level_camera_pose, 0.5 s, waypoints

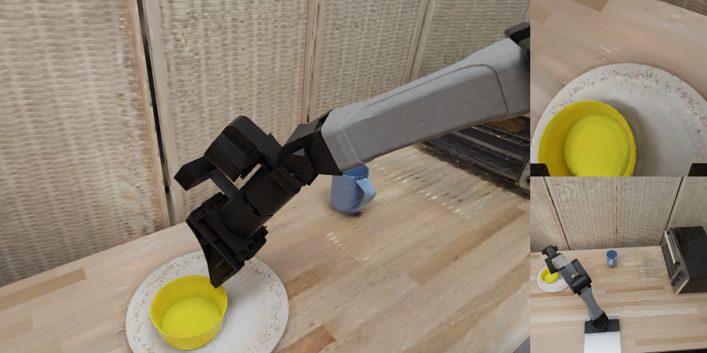R -55 415 393, -59 80 11, 41 18 89, 35. Camera 497, 1 52 86, 100 -2 0
R486604348441580511541518589035

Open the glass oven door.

R506578358449581528561511579049
